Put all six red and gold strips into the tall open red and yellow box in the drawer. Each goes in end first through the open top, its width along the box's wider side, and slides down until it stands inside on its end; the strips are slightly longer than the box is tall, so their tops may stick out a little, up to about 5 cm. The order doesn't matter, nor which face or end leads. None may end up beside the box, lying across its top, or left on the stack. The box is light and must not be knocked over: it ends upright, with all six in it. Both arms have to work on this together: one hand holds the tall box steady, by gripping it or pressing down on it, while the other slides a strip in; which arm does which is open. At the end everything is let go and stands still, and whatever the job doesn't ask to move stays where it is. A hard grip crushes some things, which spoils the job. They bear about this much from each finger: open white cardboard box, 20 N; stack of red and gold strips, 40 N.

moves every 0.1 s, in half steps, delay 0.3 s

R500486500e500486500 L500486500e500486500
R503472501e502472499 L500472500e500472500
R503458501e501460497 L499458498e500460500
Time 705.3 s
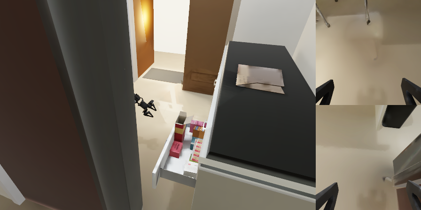C534 R447758460570563467468486406089e308723516 L493755598576562482468511406089e347723637 E500540

R503454501e501458497 L499452498e500458500
R503452501e501454497 L500452500e500454500
R503452501e502454499 L500452500e500454500
R503452501e502454499 L500452500e499454498
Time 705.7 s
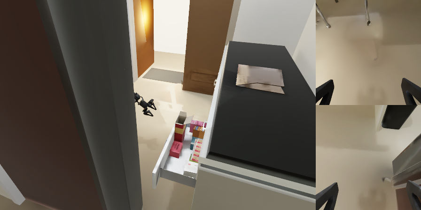C534 R448754460570563467468486406089e308720516 L493752598576562482468511406089e347720637 E500540

R503452501e502454499 L498454501e498454501
R503452501e501454497 L498454501e498454501
R503452501e501454497 L498452501e500454500
R503452501e502454499 L500452500e500454500
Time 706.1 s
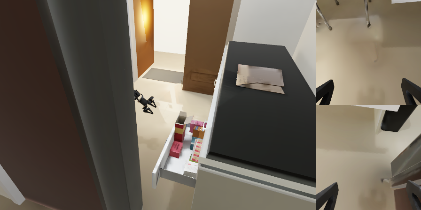C534 R448747460570563467468486406089e308713516 L493745598576562482468511406089e347713637 E500540

R503452501e502452499 L500452500e499452498
R503452503e502452499 L500452500e499452498
R503452501e502454499 L500452500e500454500
R503454501e502454499 L500454500e500454500
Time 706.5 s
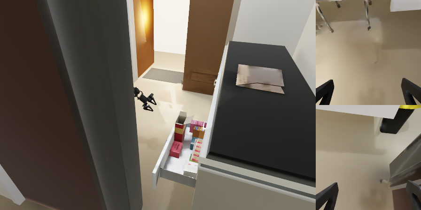C534 R448740460570563467468486406089e308706516 L493737598576562482468511406089e347706637 E500540

R503454501e501454497 L498454501e499454498
R503452501e501454497 L498454501e499454498
R502452499e502454499 L500454500e500454500
R503454501e502454499 L500454500e500454500
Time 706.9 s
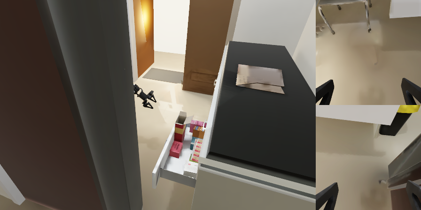C534 R448733460570563467468486406089e308699516 L493730598576562482468511406089e347699637 E500540

R503454501e502452499 L500452500e499454498
R503454501e502452499 L498452501e499452498
R503452501e502452499 L498454501e499454498
R503452501e501454497 L498454501e500454500
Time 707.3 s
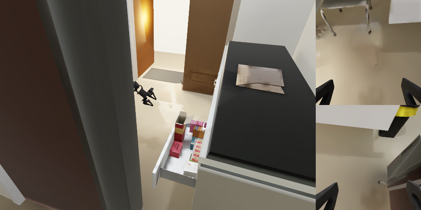C534 R448726460570563467468486406089e308692516 L493723598576562482468511406089e347692637 E500540

R503452501e501454497 L499454498e500454500
R502454499e502454499 L500454500e499454498
R503460501e502460499 L500458500e499460498
R503474501e502474499 L500472500e500474500
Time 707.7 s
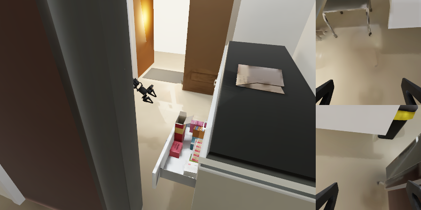C534 R448719460570563467468486406089e308685516 L493716598576562482468511406089e347685637 E500540

R503486501e502484499 L498488501e499484498
R503496501e502488499 L498496501e497488499
R501496502e502490499 L498496501e499490498
R503494501e501494497 L500494500e500494500
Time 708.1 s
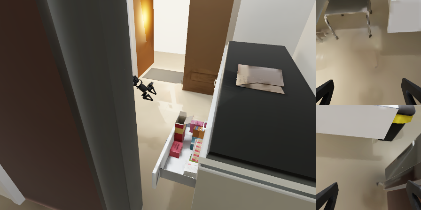C534 R448713460570563467468486406089e308681516 L493711598576562482468511406089e347681637 E500540

R503496501 L500494500
hold
R502496499
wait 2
R500496500
hold
R500496500
R500496500
R500496500
R500496500
R500496500
R500496500
R500496500 B505502501
R500496500 B509504501
R500496500 B514506500
B517507500
R500496500 B518508500
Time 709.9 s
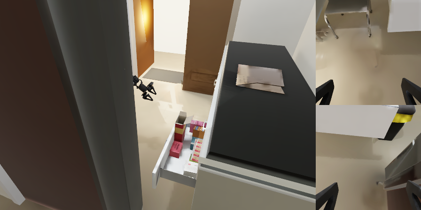C534 R448714460570563467468486406089e308680516 L493711598576562482468511406089e348680637 E500540

R500496500 B519508500
B519508500
R500496500 B519508500
R500496500 B519508500
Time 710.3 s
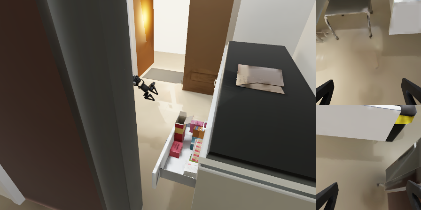C534 R452714460570563467468486406089e312680517 L497711598576562482468511406089e351680637 E500540

R500496500 B518508500
B518508500
R500496500 B518508500
B518508500
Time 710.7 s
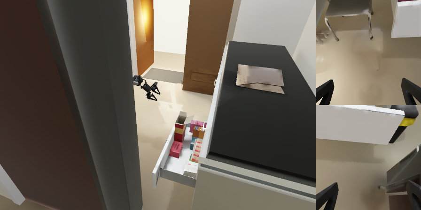C534 R457714460570563467468486406089e317680517 L502711599576562482468511406089e356680637 E500540

R500496500 B519508500
R500496500 B519508500
B519508500
B519508500
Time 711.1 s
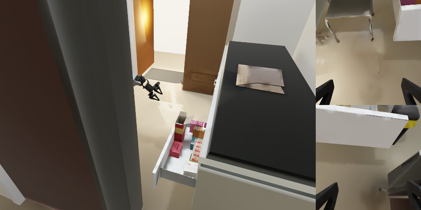C534 R462714461570563467468486406089e322680517 L507711599576562482468511406089e361680638 E500540

R500496500 B519508500
B518508500
R500496500 B518508500
B518508500
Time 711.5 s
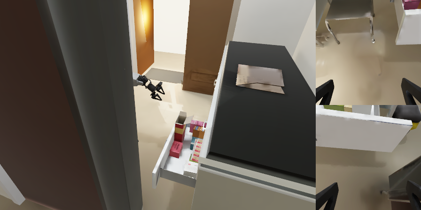C534 R467714461570563467468486406089e327680517 L512711599576562482468511406089e366680638 E500540

B518508500
R500496500 B519508500
B519508500
B519508500
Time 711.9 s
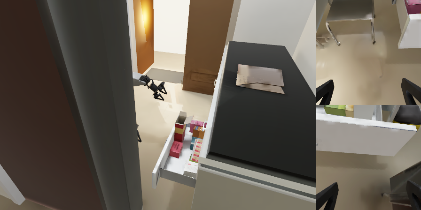C534 R471714461570563467468486406089e332680518 L517711600576562482468511406089e371680638 E500540

R500496500 B519508500
B518508500
R500496500 B518508500
B518508500
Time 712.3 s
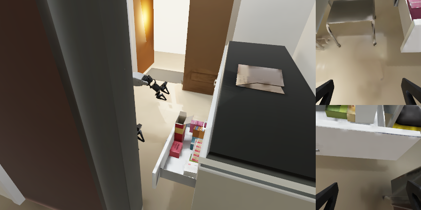C534 R476714461570563467468486406089e337680518 L522711600576562482468511406089e376680639 E500540

B519508500
B519508500
B519508500
B519508500
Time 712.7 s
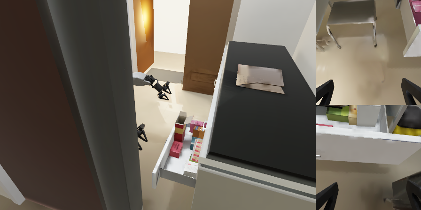C534 R481714462570563467468486406089e341680518 L527711600576562482468511406089e381680639 E500540

R500496500 B518508500
B518508500
B518508500
B518508500
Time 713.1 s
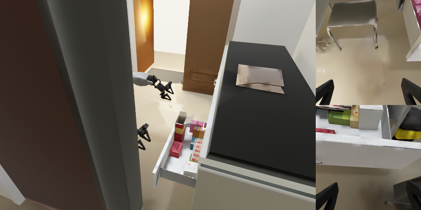C534 R486714462570563467468486406089e346680519 L532711600576562482468511406089e386680639 E500540

B519508500
B519508500
B519508500
R500496500 B519508500
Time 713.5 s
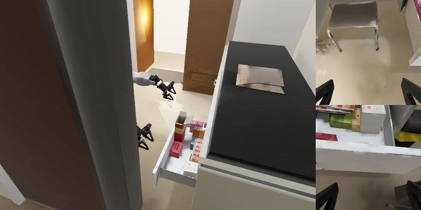C534 R491714462570563467468486406089e351680519 L537711601576562482468511406089e391680639 E500540

B518508500
R502496499 B518508500
B518508500
R500496500 B519507500
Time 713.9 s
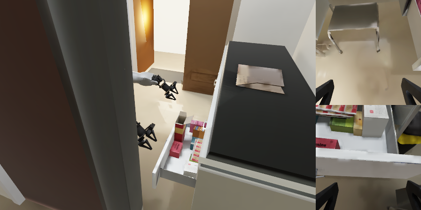C534 R496714463570563467468486406089e356680519 L542711601576562482468511406089e396680640 E500540

B519507500
B519508500
R500496500 B519508500
R500496500 B518508500
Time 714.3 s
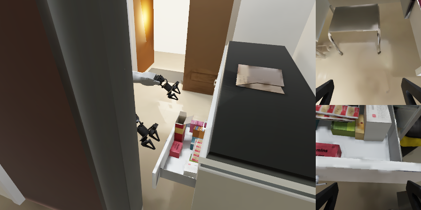C534 R501714463570563467468486406089e361680519 L547711601576562482468511406089e401680640 E500540

R500496500 B518508500
R500496500 B518508500
B519508500
R500496500 B519508500
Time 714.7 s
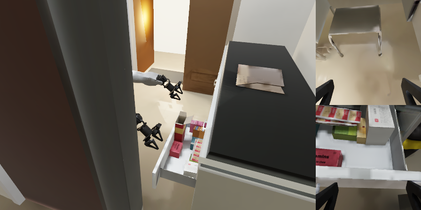C534 R506714463570563467468486406089e366680520 L552711601576562482468511406089e406680640 E500540

R500496500 B519508500
R500496500 B519508500
R500496500 B518508500
R500496500 B518508500
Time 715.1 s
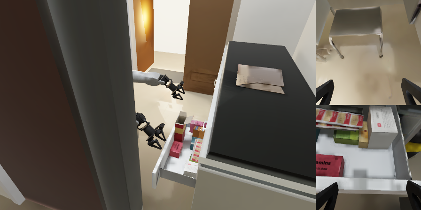C534 R511714463570563467468486406089e371680520 L557711602576562482468511406089e411680641 E500540

B518508500
B519508500
B519508500
R500496500 B519508500
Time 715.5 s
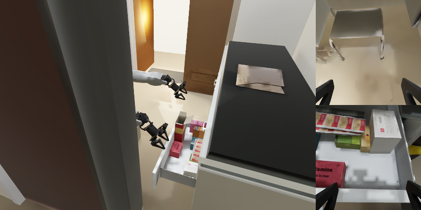C534 R516714464570563467468486406089e376680520 L561711602576562482468511406089e416680641 E500540

R500496500 B519508500
B518508500
R500496500 B518508500
B518508500
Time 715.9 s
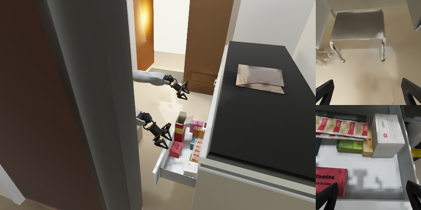C534 R521714464570563467468486406089e381680521 L566711602576562482468511406089e421680641 E500540

B514506500
B510504500
R500496500 B505503500
hold
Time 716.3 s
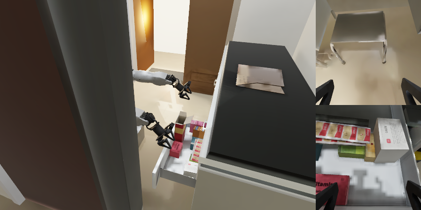C534 R526714464570563467468486406089e385680521 L571711603576562482468511406089e425680641 E500540

hold
hold
R500496500
R513498496511510496495 L495496478496514499500
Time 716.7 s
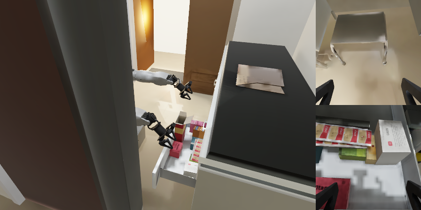C534 R527714464570563467468486406089e388680522 L573711603576562482468511406089e427679642 E500540

R525500494522518491495 L488496458491528499500
R537498496527524487491 L487494454491534497500
R542494505529522486493 L489494461492534496500
R540496508529522486490 L487496460493534498500
R539498504527522487494 L486496458493534498500
R535498499528524489491e549490520 L488494458492534496500
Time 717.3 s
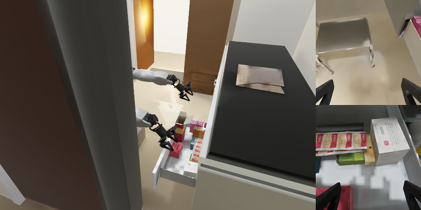C534 R530715461569564467456500410080e395680528 L571710594572559464451506413089e429679648 E500540

R539498502528522489494e546490510 L490492457491534497500
R537496498525520487490 L492492456491534497500
R530496488525524487493 L492492456492532496500
R533500504529524486500e540486512 L492492456492534496500
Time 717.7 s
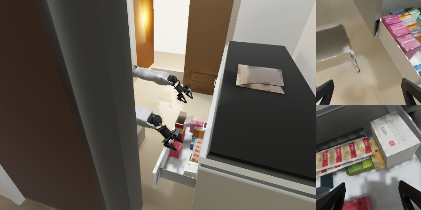C534 R537716462569565469443522421068e406679536 L566711584561556443431501428089e433677657 E500540

R536502513529522486500e532488502 L492490456491534497500
R532502506526520489500 L494490458491532497500
R520502485524524490500 L494490458491532497500
R525502494525524487500e530488503 L491490453491534497500
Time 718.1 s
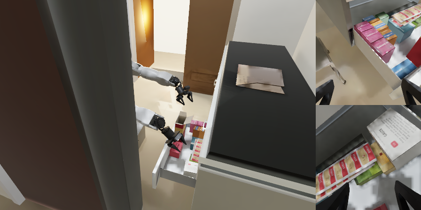C534 R542717461570565470434542437059e415677539 L563711574545550426415498447089e441675661 E500540

R530506513527522487500e522490497 L491490454491534497500
R524510509528520489500 L493488454491534497500
R513512489526524489500 L496488455491532497500
R517510494525524487500e520490496 L495488453491532497500
